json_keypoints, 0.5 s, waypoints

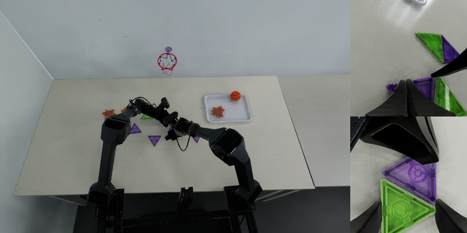R 344 -22 16, 31 7 -95, 51 -85 11, 59. L 410 -3 17, -11 -81 -57, -87 -19 45, 0. Camera -126 21 1024, 49 -3 -87, -2 -100 2
{"right": {"points": [306.7, -29.9, 130.0, 323.9, 12.0, 12.1, 364.1, -55.1, 20.3]}, "left": {"points": [423.4, 94.6, 85.1, 401.3, -5.1, 21.2, 418.8, -1.2, 12.3]}}

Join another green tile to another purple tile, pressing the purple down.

{"right": {"points": [309.3, -28.4, 129.7, 328.7, 12.2, 12.6, 365.6, -50.4, 19.8]}, "left": {"points": [423.6, 94.6, 85.3, 401.5, -5.1, 21.4, 419.0, -1.3, 12.5]}}
